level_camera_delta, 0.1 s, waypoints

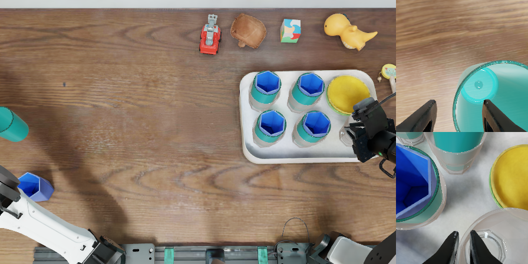R 387 779 272, -29 75 59, 86 -7 51, 11. L -541 801 307, 11 91 40, 98 -4 -17, 38. Camera 906, 1 95 32, 100 -1 0

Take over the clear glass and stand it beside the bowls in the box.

R502537502501499499489 L502509507501499501501
